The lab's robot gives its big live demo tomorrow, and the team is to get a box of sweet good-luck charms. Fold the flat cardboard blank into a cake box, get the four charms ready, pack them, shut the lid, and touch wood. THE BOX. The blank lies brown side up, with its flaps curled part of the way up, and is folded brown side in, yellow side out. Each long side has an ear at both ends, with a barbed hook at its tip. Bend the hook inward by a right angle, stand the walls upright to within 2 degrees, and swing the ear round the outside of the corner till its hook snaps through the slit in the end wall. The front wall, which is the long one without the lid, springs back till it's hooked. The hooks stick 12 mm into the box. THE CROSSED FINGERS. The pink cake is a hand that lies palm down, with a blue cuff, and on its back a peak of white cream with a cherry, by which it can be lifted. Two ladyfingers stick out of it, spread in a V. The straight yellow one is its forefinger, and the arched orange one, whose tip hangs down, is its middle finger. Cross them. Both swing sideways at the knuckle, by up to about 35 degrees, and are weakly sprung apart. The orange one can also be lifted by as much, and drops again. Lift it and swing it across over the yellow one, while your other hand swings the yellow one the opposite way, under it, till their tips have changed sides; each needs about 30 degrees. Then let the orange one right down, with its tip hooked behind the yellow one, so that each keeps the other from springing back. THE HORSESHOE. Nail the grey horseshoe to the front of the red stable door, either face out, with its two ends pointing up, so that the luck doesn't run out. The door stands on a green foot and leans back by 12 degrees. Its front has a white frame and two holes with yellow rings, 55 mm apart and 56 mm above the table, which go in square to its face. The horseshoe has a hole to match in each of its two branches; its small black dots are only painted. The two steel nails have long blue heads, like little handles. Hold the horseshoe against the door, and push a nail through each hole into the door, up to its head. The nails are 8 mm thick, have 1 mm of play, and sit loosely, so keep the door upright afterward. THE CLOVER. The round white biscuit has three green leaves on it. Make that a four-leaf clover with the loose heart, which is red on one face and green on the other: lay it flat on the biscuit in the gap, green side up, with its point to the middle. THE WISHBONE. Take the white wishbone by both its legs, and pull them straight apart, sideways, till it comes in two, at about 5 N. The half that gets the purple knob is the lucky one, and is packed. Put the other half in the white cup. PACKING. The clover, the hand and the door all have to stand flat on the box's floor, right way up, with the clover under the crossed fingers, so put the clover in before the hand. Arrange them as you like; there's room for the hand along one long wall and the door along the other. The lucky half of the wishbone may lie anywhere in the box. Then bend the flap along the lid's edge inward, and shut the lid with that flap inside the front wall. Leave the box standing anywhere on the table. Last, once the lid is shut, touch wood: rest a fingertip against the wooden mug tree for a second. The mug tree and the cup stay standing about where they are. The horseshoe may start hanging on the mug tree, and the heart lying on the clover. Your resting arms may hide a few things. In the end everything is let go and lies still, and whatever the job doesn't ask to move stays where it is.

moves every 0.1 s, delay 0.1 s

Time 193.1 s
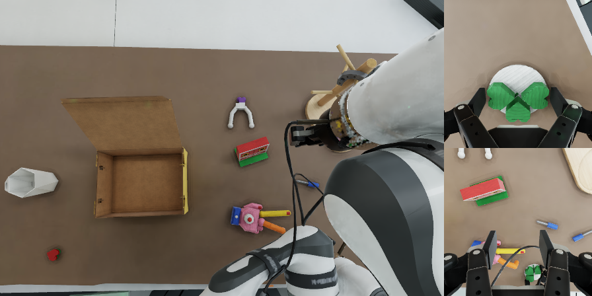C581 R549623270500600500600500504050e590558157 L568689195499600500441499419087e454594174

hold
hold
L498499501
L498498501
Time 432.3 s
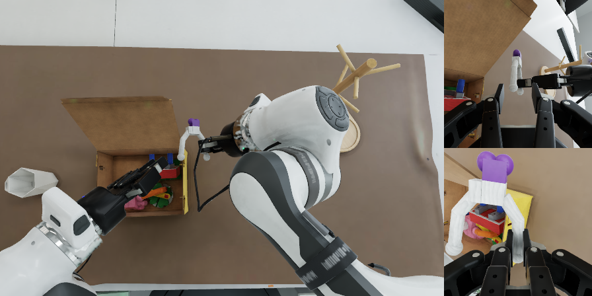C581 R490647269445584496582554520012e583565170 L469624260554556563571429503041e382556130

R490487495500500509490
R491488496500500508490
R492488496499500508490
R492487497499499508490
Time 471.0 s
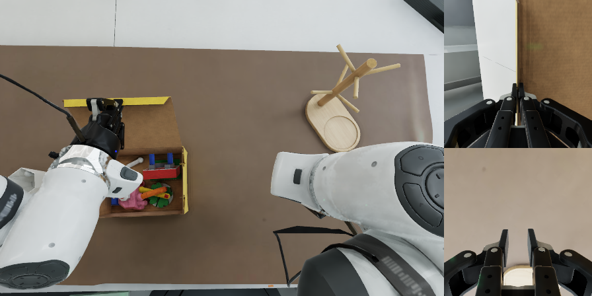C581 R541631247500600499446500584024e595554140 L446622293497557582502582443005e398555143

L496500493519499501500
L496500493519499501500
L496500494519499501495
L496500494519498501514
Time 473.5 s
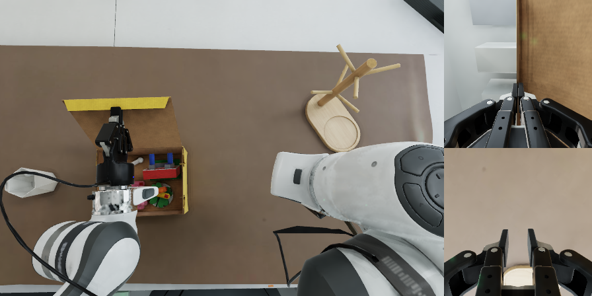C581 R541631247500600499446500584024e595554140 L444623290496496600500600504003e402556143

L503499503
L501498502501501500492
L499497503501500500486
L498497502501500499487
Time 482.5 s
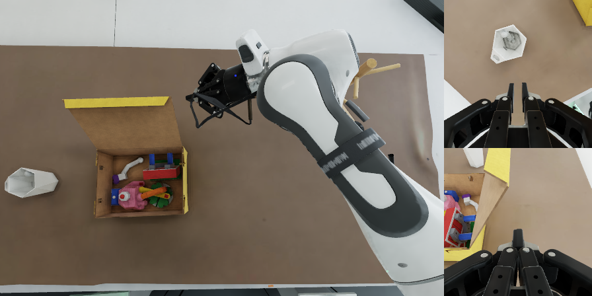C581 R481635299418557497497500600000e580582191 L362630235498600501580502440013e372561114

L505498498
L503499498
hold
hold
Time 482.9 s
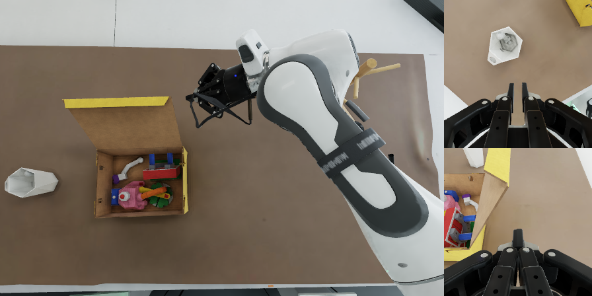C581 R481635299418557497497500600000e580582191 L363630235500600500579500439013e372561114

hold
R489500501
R477501502
R467502503
R462504504
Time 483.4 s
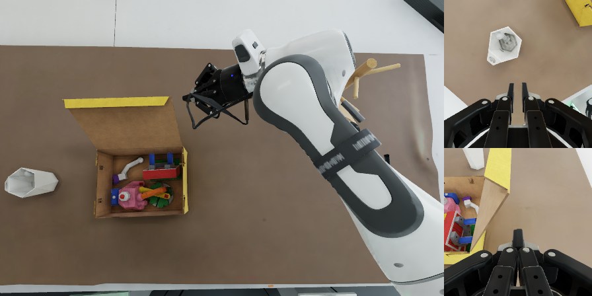C581 R478634298418556496496501600000e579583191 L363630234500600500579500438013e372561114

R470502501
R481499497502501498500
R493491486502501497500
R501484476502501497500
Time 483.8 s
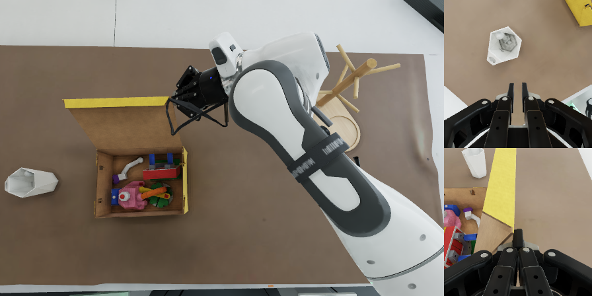C581 R468634297417555495495502600000e575586192 L363630234500600500579500438013e372561114

R506481463502501497500
R508480451502501497500
R508483448502501497500
R509487442
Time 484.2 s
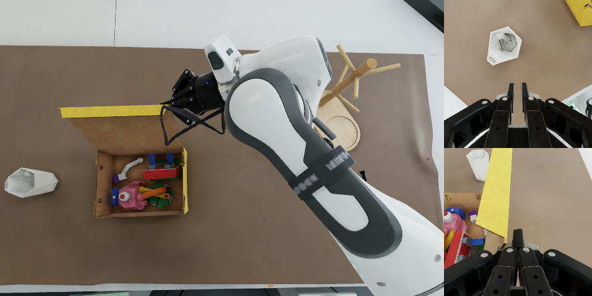C581 R467630291417556496496501600000e576581188 L363630235500600500579500438013e372561115

R510492439
R510496443
R510502441
R509507439
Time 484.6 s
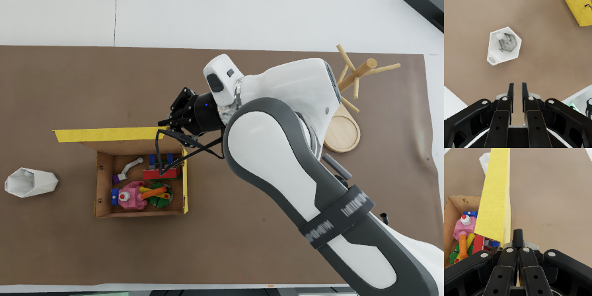C581 R467626279418557496497502600000e579571178 L363630235500600500579500438013e372561115

R509509443
R509516442503499499500
R508521441503499499500
R508523445503499498500
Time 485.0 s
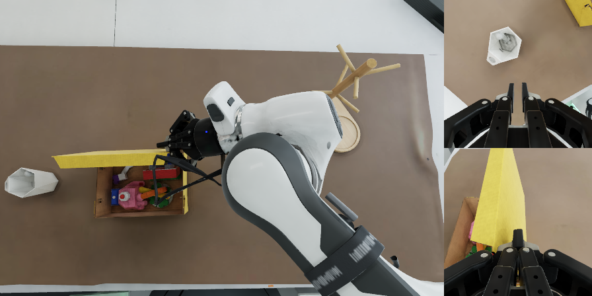C581 R467627267417556496497503600000e581565170 L363630235500600500579500438013e372561115

R508529446503500497500
R508533446503500497500
R508533450503499498500
R508539452503499497500
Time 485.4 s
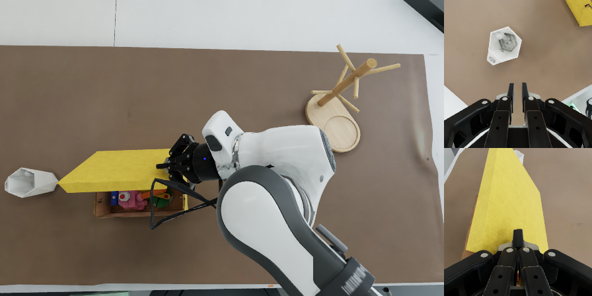C581 R466632256417555496497503600000e582562163 L363630234500600500579500438013e372561114

R509543455504499497500
R510545459504499497500
R511546462504499497500
R512545467504499497500
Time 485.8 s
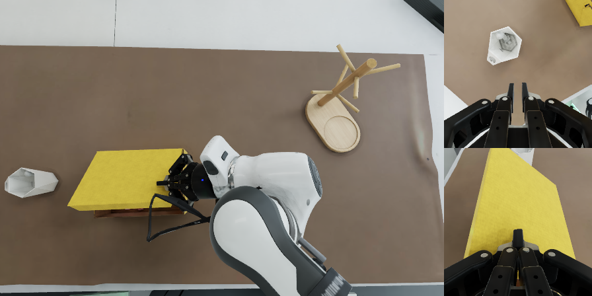C581 R464641247416555496497503600000e582561161 L363630234500600500579500438013e372561114

R513544470504499496500
R513541475504499496500
R512540478503499496500
R512540480503499496500
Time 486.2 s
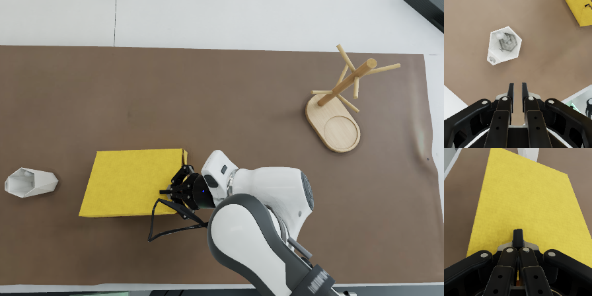C581 R464649242416554496497503600000e581561160 L363630234500600500579500438013e372561114

R512540483503499496500
R511536484503499496500
R511535486503498496500
R511533487503498496500
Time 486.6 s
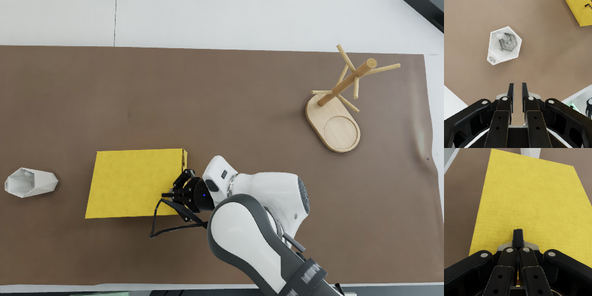C581 R465654240416554496498503600000e580561161 L363630234500600500579500438013e372561114

R511533487503499496500
R511530488503499496500
R511531489504499496500
R511531489504499496500
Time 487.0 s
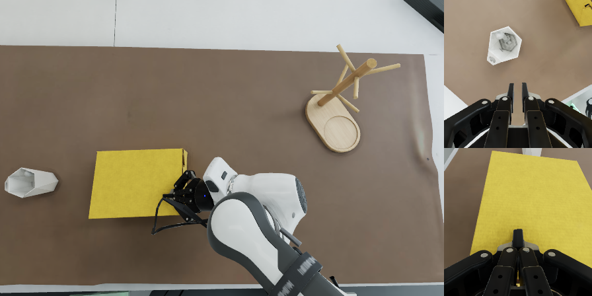C581 R465656239416554496497503600000e580562162 L363630234500600500579500438013e372561114

R511532489504499496500
R511530490503499496500
R511527490503499495500
R511525490503499495500
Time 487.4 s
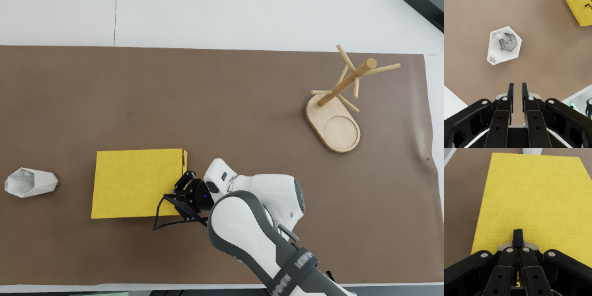C581 R465659239416554496497503600000e579562163 L363630234500600500579500438013e372561114

R511523491504499495500
R511522491504499496500
R511522491504499496500
R511522491504499496500
R511522491503499496500
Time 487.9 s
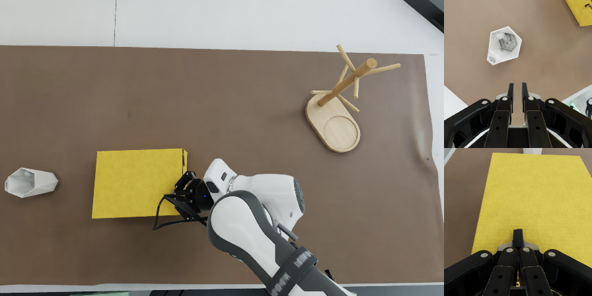C581 R465659239416554496497503600000e579562163 L363630234500600500579500438013e372561114

R511522491503499496500
R511520491503499496500
R510517493503499496500
R510515493503499497500
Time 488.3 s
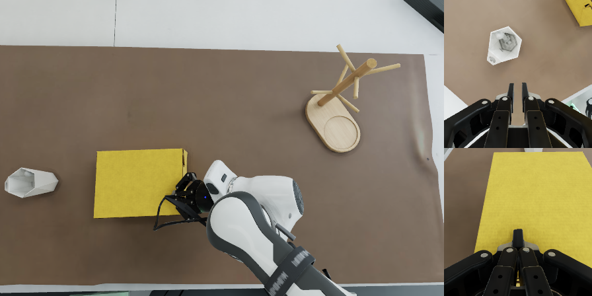C581 R465661238416555496497502600000e579563163 L363630234500600500579500438013e372561114

R510518493503499497500
R510521493502499497500
R510523493502499497500
R510522493502499496500
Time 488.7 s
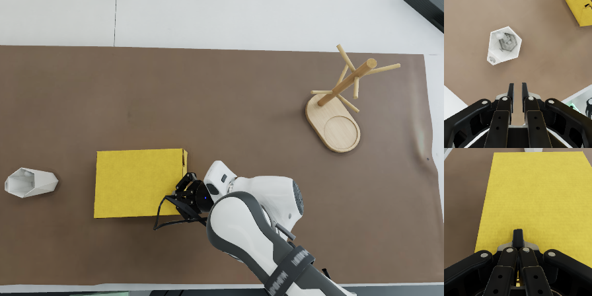C581 R465662238416555496497502600000e579563163 L363630234500600500579500438013e372561114

R510520494502499496500
R510520494502499496500
R510520494502499496500
R510520494502499496500
R510520494502499496500
R510520494502499496500
R510520494502499496500
R510520494502499496500
R510520494502499496500
R510504494502499496500
R510488494502499496500
R519480497502501496500
R528472500501503495500
R542477504501506494500
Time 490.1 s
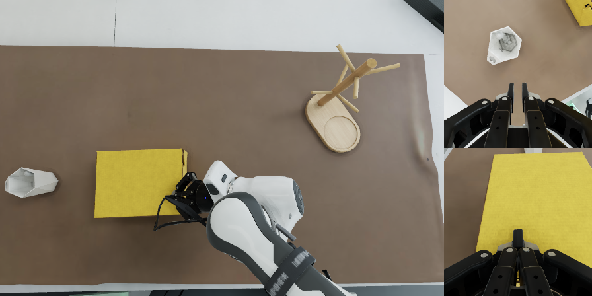C581 R465660239416555497497502600000e579562163 L363630234500600500579500438013e372561114

R554486506500508494500
R562497506500508493500
R553501502500506494500
R552503501499506494500
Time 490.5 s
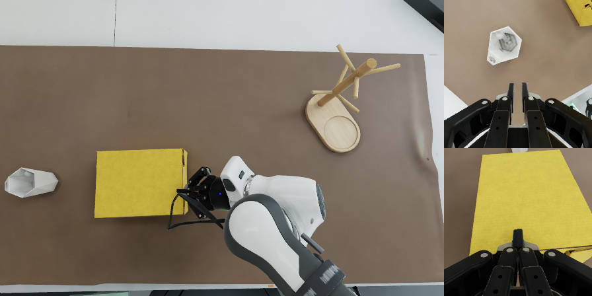C581 R476656243418557503505502600000e583559157 L363630234500600500579500438013e372561114

R552502502499507494500
R556502504499508494500
R548500501499507494500
R550500502499507494500
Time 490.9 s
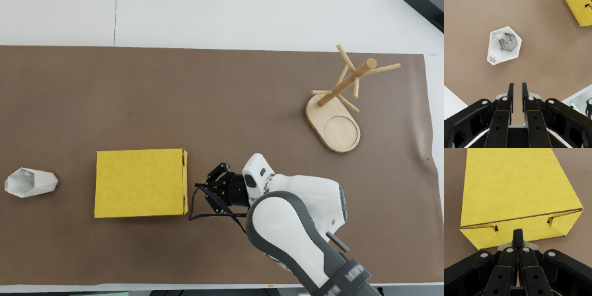C581 R487658247420559508513504599000e586558155 L363630234500600500579500438013e372561114

R552500502499507494500
R557501504499508493500
R549500501500507494500
R550500501500507494500
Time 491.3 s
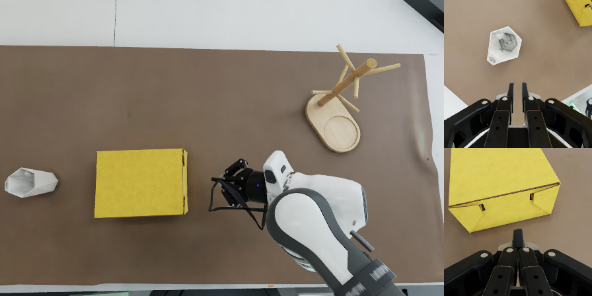C581 R498658251422561514521505598000e588557152 L363630234500600500579500438013e372561114

R551501502499507494500
R556502504499509493500
R548501501499507494500
R549501501499507494500
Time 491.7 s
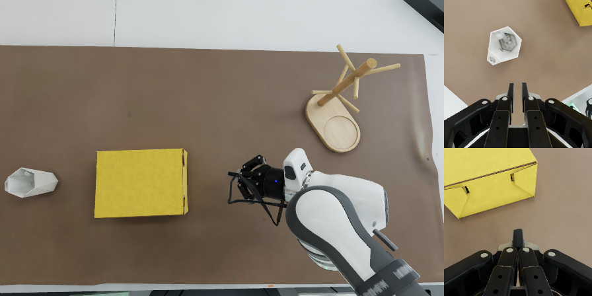C581 R510660255425564519529505596000e591556150 L363630234500600500579500438013e372561114

R551501501499507494500
R556501503499508493500
R547500500499507494500
R547499500499507494500
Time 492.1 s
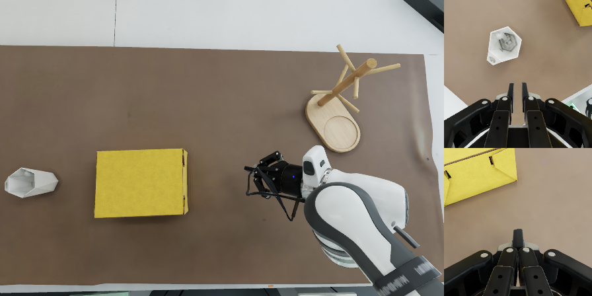C581 R521661258429566524536506593000e592555149 L363630234500600500579500438013e372561114

R549500501499508494500
R555501502498509494500
R546500499499507495500
R547500500499507495500
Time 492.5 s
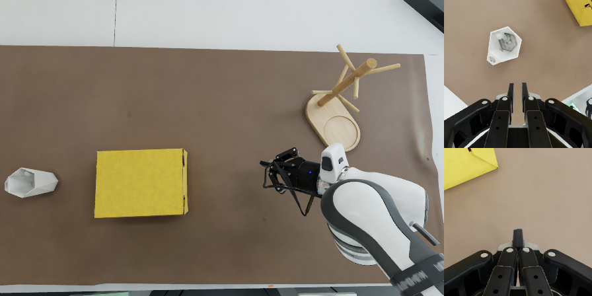C581 R533662262433568528544506590000e594555148 L363630234500600500579500438013e372561114

R549500500499507494500
R554501502498508494500
R544499499498507495500
R545499499498507495500
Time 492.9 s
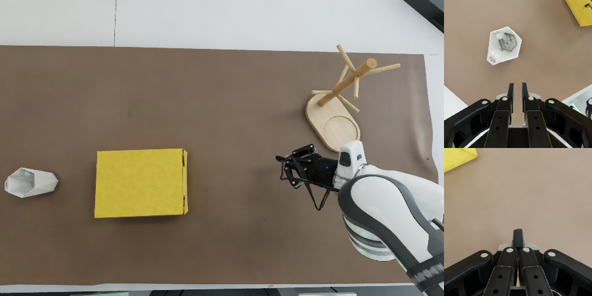C581 R545663266437570533551506586000e596555148 L363630234500600500579500438013e372561114

R547500499498508494500
R552501501498509494500
R543500498499507495500
R544500499499507495500
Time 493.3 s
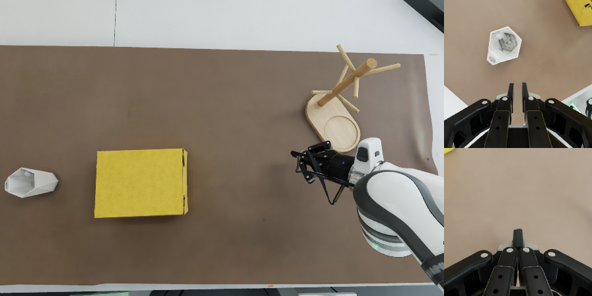C581 R556664270442573536558506581000e597555148 L363630234500600500579500438013e372561114

R547501500498507494500
R552502503498508494500
R542502500498507495500
R543502502498507495500
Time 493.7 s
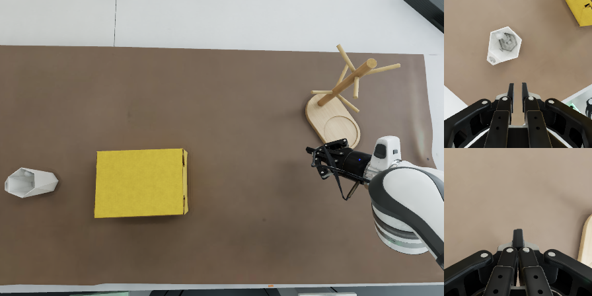C581 R568665272447574540564505577000e598555148 L363630234500600500579500438013e372561114

R545503504498508495500
R550505507498509494500
R541504506498507495500
R542505508497507495500
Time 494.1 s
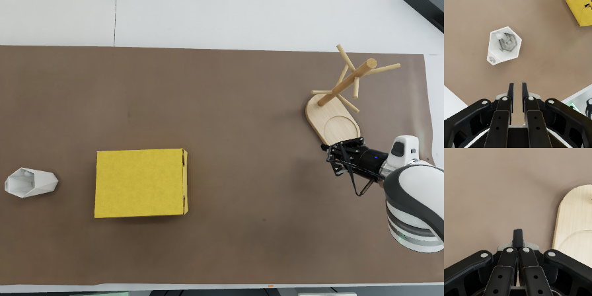C581 R579665275452576543570504571000e600555149 L363630234500600500579500438013e372561114

R544505511497507495500
R550506514497509494500
R541505512498507495500
R542506512498507495500
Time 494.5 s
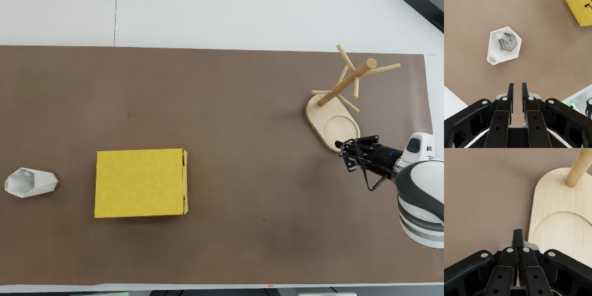C581 R590666277458578546576503565000e601555151 L363630234500600500579500438013e372561114

R544505513498507495500
R549505514497508495500
R540504511498507496500
R529509512498505496500
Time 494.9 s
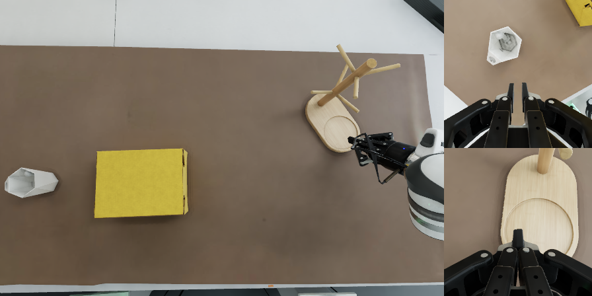C581 R602668281463580547580502559000e602556154 L363630234500600500579500438013e372561114

R520515513498504496500
R511518514498503497500
R506519513499502497500
R502517513
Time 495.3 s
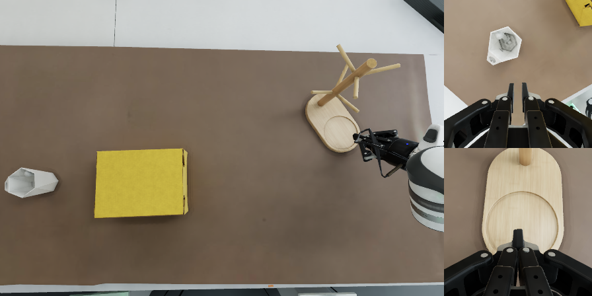C581 R606671284466581547582501557000e602558159 L363630234500600500579500438013e372561114

R501511510
R500507509
R500505508
R500504508
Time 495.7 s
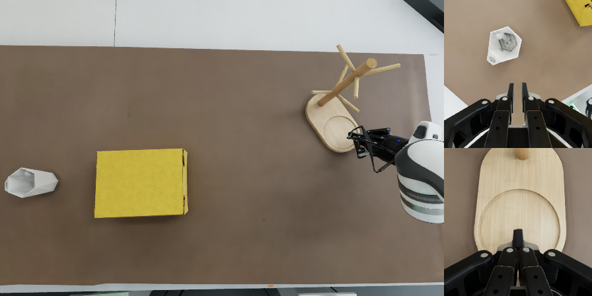C581 R606676286467582546583501556000e602559163 L363630234500600500579500438013e372561114

R500505508
R500506508
R500506507
R501504506
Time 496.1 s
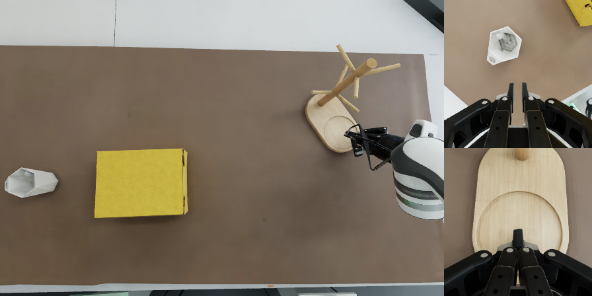C581 R605678288467582547583502555000e602560165 L363630234500600500579500438013e372561114

R502501505
R503499504
R504497503
R504497503
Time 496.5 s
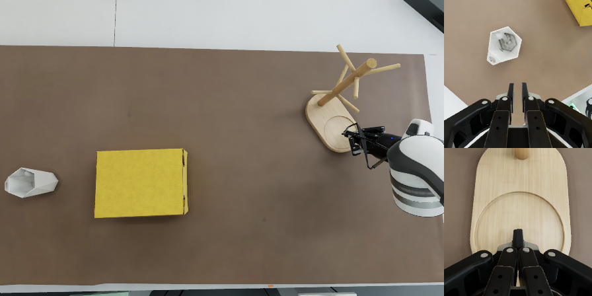C581 R604679288467582546583502555000e602561167 L363630234500600500579500438013e372561114

R504497503
R503498502
R503498502
R504498502
R504498502
R503498502
R503498502
R504498502
R504498502
R503498502
R503498502
R504498502
R504498502
R503498502
R503498502
R504498502
R504498502
R503498502
R503498502
R504498502
R503503502
R503508503
R503510503
R503511503
R503509504
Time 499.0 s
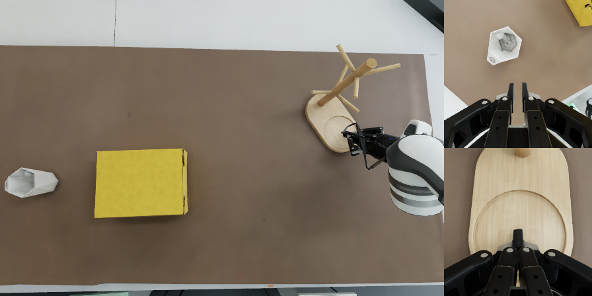C581 R604681288467582547583502555000e602562168 L363630234500600500579500438013e372561114

R503506504
R503504504
R504504504
R504505503
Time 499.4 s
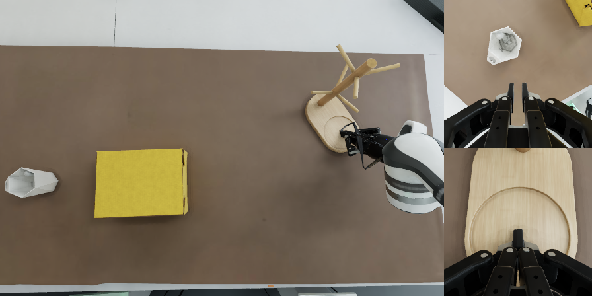C581 R604684289467582547583502555000e601562170 L363630234500600500579500438013e372561114

R504507502
R504507502
R504507501
R505507501
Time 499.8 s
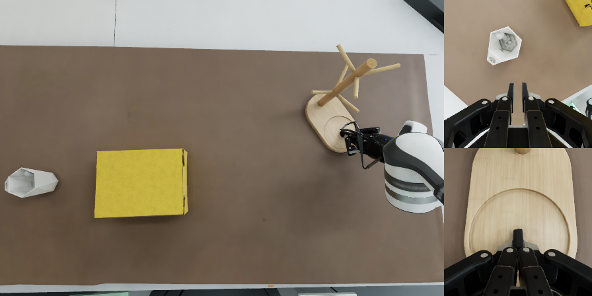C581 R604684289467582548584502555000e601563170 L363630234500600500579500438013e372561114

R505507501
R505507501
R505507501
R505507501
R505507501
R504507500
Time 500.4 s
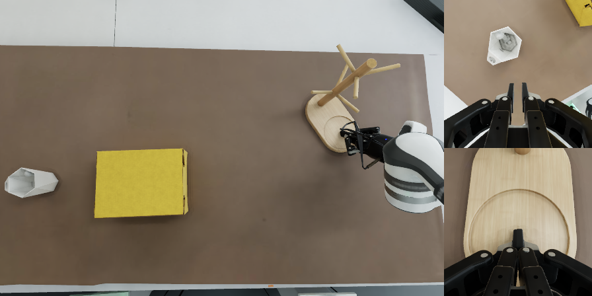C581 R604684289467581548583501555000e601563170 L363630234500600500579500438013e372561114

R504507500
R504507499
R504507499
R504507499
R504507499
R504507499
R504507499
R504507499
R504507499
R504507499
R504507499
R504496499
R505485499
R509470492499500499540
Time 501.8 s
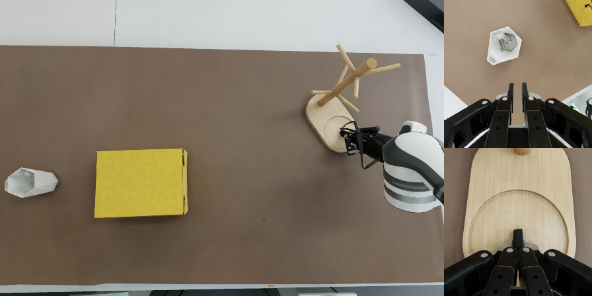C581 R604684289468581548583500556000e601562170 L363630234500600500579500438013e372561114

R513455486499500499540
R516440476499500501540
R516430466500500502536
R517426456499500502523
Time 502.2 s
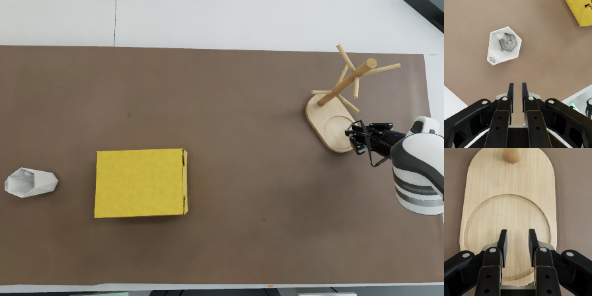C581 R608675290469582548583498556033e602561165 L363630234500600500579500438013e372561114

R511445458499500502510
R510447455
R505467463
R503480470497500501500
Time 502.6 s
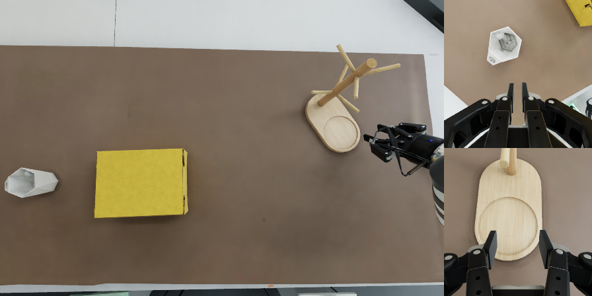C581 R612659284468581550583498556050e603556152 L363630234500600500579500438013e372561114

R501490476497500500500
R500495480496500500500
R500496481496500500500
R500495482497500500500
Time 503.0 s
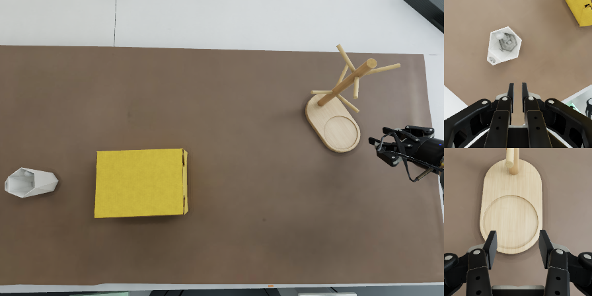C581 R613656282468581550583498556050e604555148 L363630234500600500579500438013e372561114

R500494483497500500500
R500494483
R500494483
R500494483
R500494483
R500494484
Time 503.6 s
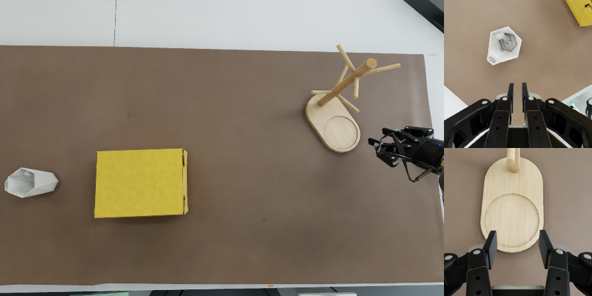C581 R613657281468581549583499556050e604555148 L363630234500600500579500438013e372561114

R500493487
R500495491
R500497495
R501499497
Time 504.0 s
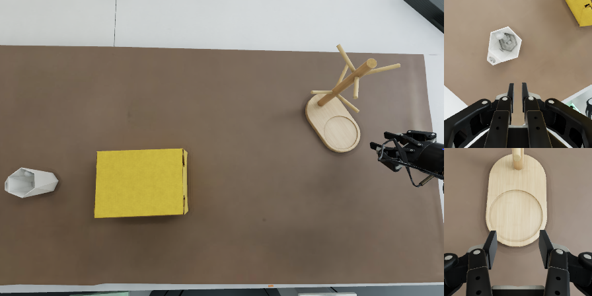C581 R613655278468582548583500556050e604554144 L363630234500600500579500438013e372561114

R501500498
hold
hold
L500500500500500500536
L500500500500500500536
